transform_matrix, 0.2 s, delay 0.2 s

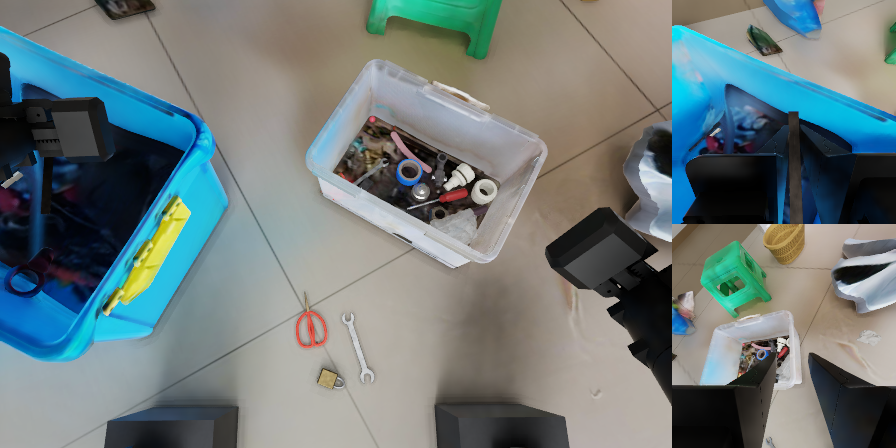R 251 -276 346, 74 -14 -66, -48 -79 -37, 29. L 413 329 324, 67 9 -74, 7 -100 -6, 7. Camera 155 -2 761, 28 0 -96, -1 -100 0
right matrix: 0.471 -0.482 0.739 0.251 -0.592 -0.794 -0.141 -0.276 0.654 -0.371 -0.659 0.346; gripper: 0.029
left matrix: 0.741 0.065 0.669 0.413 0.008 -0.996 0.088 0.329 0.672 -0.060 -0.738 0.324; gripper: 0.007

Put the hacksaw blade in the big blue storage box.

right matrix: 0.470 -0.482 0.739 0.251 -0.592 -0.794 -0.141 -0.276 0.655 -0.371 -0.659 0.346
left matrix: 0.768 0.139 0.625 0.429 0.089 -0.990 0.110 0.360 0.634 -0.029 -0.773 0.223; gripper: 0.000
